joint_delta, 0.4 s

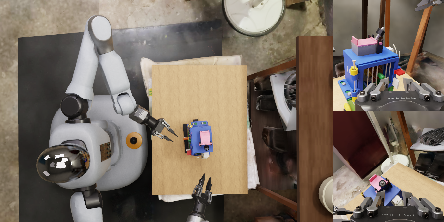R joints 89 31 -127 99 117 -31 -35, 525 -173 403, 38 76 -52, 68 -61 -40, 33. L joints 143 23 -86 -145 -90 -5 -35, 407 8 271, 70 -62 -34, -63 -77 11, 30. Camera 343 132 1992, 2 1 -100, 99 -12 2

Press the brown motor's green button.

R500500500500500500500501 L501501504495501502503501
